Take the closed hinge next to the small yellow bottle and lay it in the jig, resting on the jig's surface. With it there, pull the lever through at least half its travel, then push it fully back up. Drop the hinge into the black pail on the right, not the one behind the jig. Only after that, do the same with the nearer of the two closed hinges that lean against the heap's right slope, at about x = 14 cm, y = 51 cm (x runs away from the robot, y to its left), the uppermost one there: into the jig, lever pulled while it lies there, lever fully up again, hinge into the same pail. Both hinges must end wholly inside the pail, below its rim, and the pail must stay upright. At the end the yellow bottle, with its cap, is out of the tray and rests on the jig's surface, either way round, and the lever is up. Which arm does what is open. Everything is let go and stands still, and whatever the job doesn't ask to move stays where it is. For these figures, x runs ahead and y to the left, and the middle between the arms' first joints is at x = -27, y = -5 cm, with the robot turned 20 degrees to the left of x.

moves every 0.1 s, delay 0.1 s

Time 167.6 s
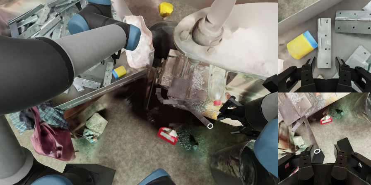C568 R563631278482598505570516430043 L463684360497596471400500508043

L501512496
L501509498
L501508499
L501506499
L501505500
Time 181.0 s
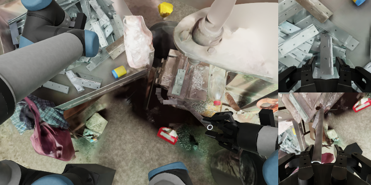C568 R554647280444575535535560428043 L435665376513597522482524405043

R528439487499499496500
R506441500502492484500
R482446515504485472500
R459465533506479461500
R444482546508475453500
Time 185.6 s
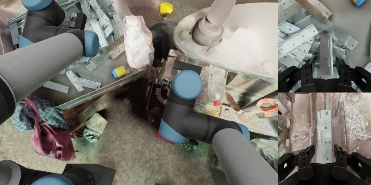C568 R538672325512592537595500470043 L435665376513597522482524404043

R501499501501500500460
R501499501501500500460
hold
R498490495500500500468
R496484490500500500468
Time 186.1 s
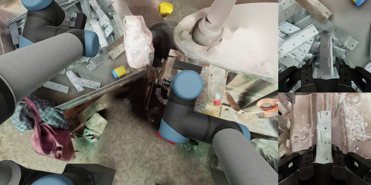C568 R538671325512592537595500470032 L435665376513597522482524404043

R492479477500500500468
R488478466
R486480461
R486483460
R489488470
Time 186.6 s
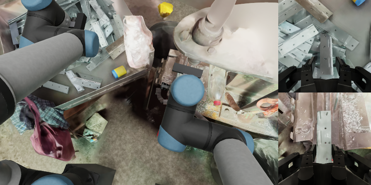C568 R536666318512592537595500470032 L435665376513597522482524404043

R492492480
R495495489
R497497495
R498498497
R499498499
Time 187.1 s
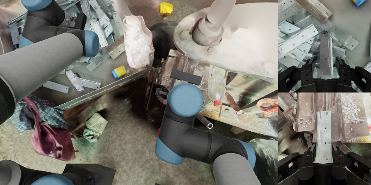C568 R534664312512592537595500470032 L435665376513597522482524404043

hold
hold
hold
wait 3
R500485494498501501490
R499469488497502501490
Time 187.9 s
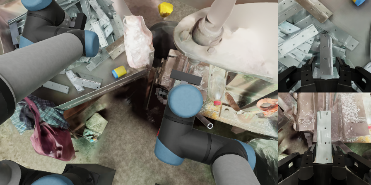C568 R533664311512592537595500470032 L435665376513597522482524404043

R499443478495503502490
R499422471493505502490
R504409461492507503490
R508402454491509504490
R526414442490513505490
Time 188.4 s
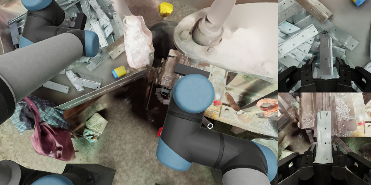C568 R533647305511594531594500466032 L435665376513597522482524404043

R542427433490517505490
R559447426490521506490
R570464423490523506490
R578483423492524506490
R583498424492525505490
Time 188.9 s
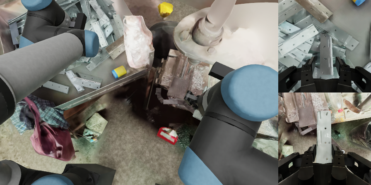C568 R547627286511598519586500450032 L435665376513597522482524404043

R584519430494524504490
R583536435496523503490
R581553443497521503490
R578565448499519502490
R577573452500518501490
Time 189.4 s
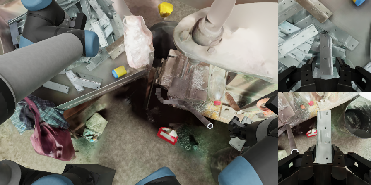C568 R573633266510599510572500430032 L435665376513597522482524404043

R575577455500517501490
R575580456500517500490
R574581456500517500490
R574581457500517500490
R573582457500516500490
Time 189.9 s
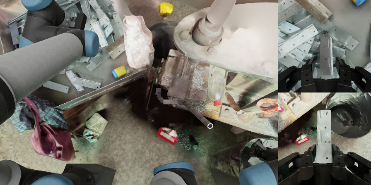C568 R596656253512599508558500418032 L435665376513597522482524404043

R571584460500515500490
R569587463500514500490
R565592469500511500490
R562596474500509500490
R557600481500506501490
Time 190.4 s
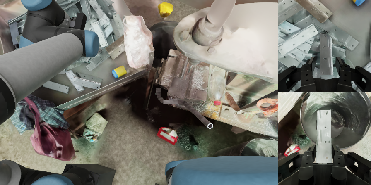C568 R618681242513599506544500410032 L435665376513597522482524404043

R554603487500504500490
R547594491
R540584494
R528560496
R518539497
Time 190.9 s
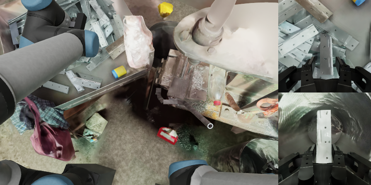C568 R634709238513599505541500409032 L435665376513597522482524404043

R510523498500500500528
R505512499500500500528
R503506499500500500528
R501503499500500500528
R500501499500500500524
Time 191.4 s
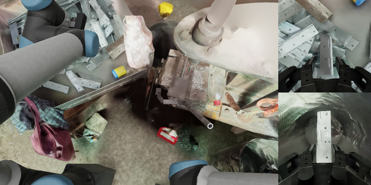C568 R637717237513599505540500409044 L435665376513597522482524404043

R500499500500500500509
hold
hold
hold
hold
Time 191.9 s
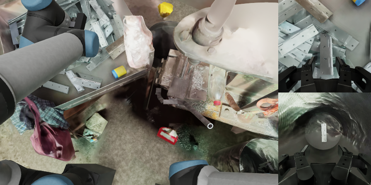C568 R637717237513599505540500409060 L435665376513597522482524404043

hold
hold
hold
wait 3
R493485500 L501508502499499502500
R488469501 L503516503498497504500
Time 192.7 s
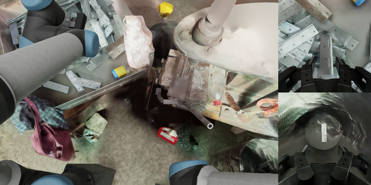C568 R637716237513599505540500409060 L435665376513597521482524404043

R479444502 L504526504497495507500
R471423503 L505533506496494509500
R462409506500498501500 L505532506497495508500
R455401510500497502500 L504529506497496506500
R446401516500494504500 L503520505499497504500
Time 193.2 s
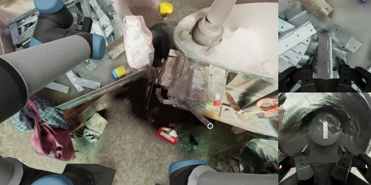C568 R631699238513599505541500409060 L436672377506598519485519403043

R440402522500492506500 L502512503
R434406528500490508500 L501507502500499501460
R430409533500488509500 L500504502500500501460
R428411536500487509483 L500502501500500500460
R427412537500487509483
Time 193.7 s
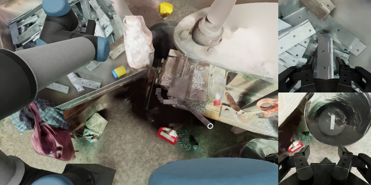C568 R613670245506600506548503412060 L437677378503598518486518403039

R426412538500486509483 L496494500500500500466
R426412538500486510490 L491488499500500500468
R424416541500486510495 L488474499500500500468
R422419544500486510500 L486462498500500500468
R419436552500486510500 L488454498
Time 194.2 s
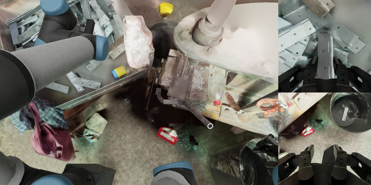C568 R591645257495600506560508420043 L435675378503598518486518403032

R416451559500487509500 L490450498
R424468558500489508500 L494460499
R433481554500491507500 L496472499
R453490539500493505500 L498482500
R471495525500496503500 L499490500
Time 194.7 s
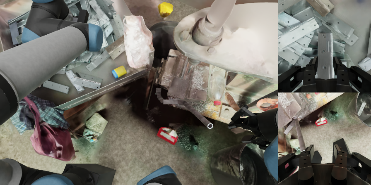C568 R568631273485599505568514428043 L433663377503598517486518403032

R484497514 L499493500
R493498507 L499495500
R497499504 L499496500
R500499503 L499498500
L500499500
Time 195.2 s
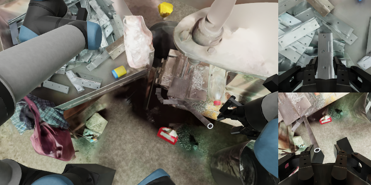C568 R562630278483598504570515430043 L432661377503598518486518403032

hold
hold
hold
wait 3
L507499488500495498490
L514497476500490497490
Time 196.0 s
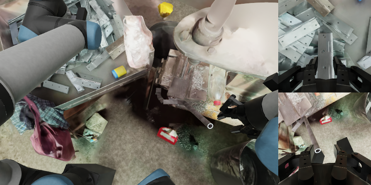C568 R562630278483598504570515430043 L432661377503598518486518403032

L527494453500481493490
L538491434500473491490
L550491420501466488490
L559492412501461487490
L567497411501458485490
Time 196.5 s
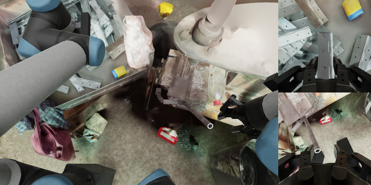C568 R563630278483598504570515430043 L441659363506598519508519402032

L574501413501456485490
L579505417501455484490
L583508420501455484490
L589510427501457485490
L593511434500458485490
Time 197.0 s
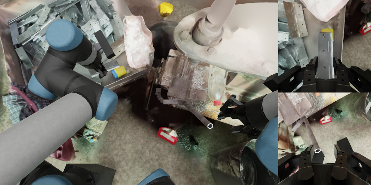C568 R563630278483598504570515430043 L465658338512596525553515417032

L599511445500462487490
L603511455500466488490
L607511464501469489490
L610511470501472490490
L609512480502475491490
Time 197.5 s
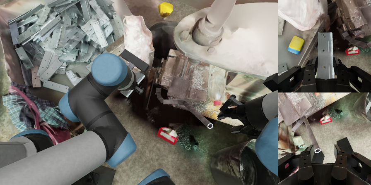C568 R563630278483598504570515430043 L495661323514594530582506444032

L608513488504478491490
L600515501506482492490
L593517513508485493490
L578517525508489495490
L566517534508493496490
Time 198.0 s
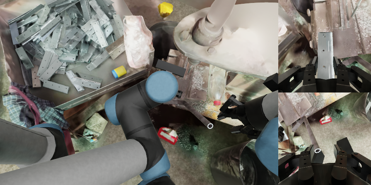C568 R563630278483598504570515430043 L526665321514592538593501463032

L547517532506496498490
L532517527504498498490
L519513519
L510509512
L505505507
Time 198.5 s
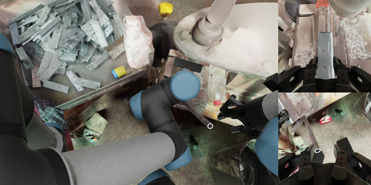C568 R563630278483598504570515430043 L540670329515589543595500468032

L502503504
L500502502
hold
hold
hold
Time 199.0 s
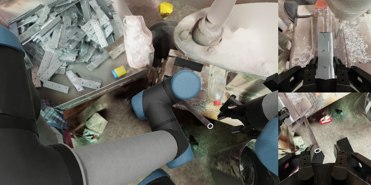C568 R563630278483598504570515430043 L541671330515589544595499468032

hold
hold
L500499500500500501514
L500499500500500501511
L500499500500500501511
L500499500500500500511
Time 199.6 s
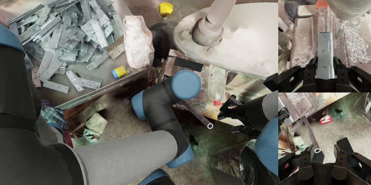C568 R563630278483598504570515430043 L540671330515589544595500468032

L496492491500500500511
L492486482
R498504500504504508500 L472482470498500501500
R496508500508508516500 L452480461495501502500
R493515501514515529500 L429479462488498502500
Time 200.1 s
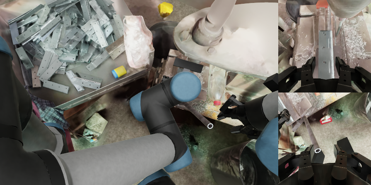C568 R562630278481598505569517430043 L538668327515589544595500468043

R490521501520520539500 L412478467482495501500
R486527505520520539500 L403481481474485498500
R482532509518519535500 L399484495468476495500
R480534513513514524500 L400487506464467493500
R477535515508509515500 L403489514462462491500
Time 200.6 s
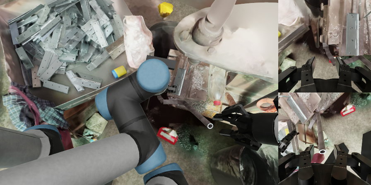C568 R559637279452584526545549425043 L513661320512596526597494478043

R482531507507505508500 L407490521461458490500
R487526499507502504500 L410491526461457489500
R491522492507500502500 L417497539461456489500
R495520487508498502500 L422504551461456489500
R496524480510495503500 L431513566461457489527
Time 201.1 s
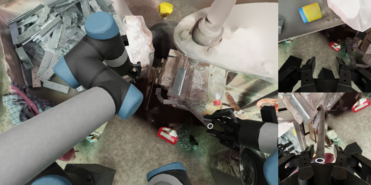C568 R554646280445576535535559427043 L485659327517598493596485524043

R496529473512492505500 L438521579462458490527
R496541465515488506500 L448529584464460490527
R495552458519484507500 L456535586466461491527
R495565454522480507500 L477541566474471493518
R494575452524477507500 L496544545482480495505
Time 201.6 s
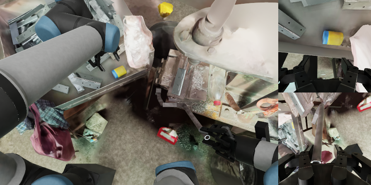C568 R552656271438568539538570440043 L468665349536588468575494566068

R494584456526475506500 L504535526490488497500
R494589459526474504500 L507525513495494498500
R495588468525474502500 L505515506497497499500
R496585474523476500500 L503508503
R497563483517482499500 L501505502
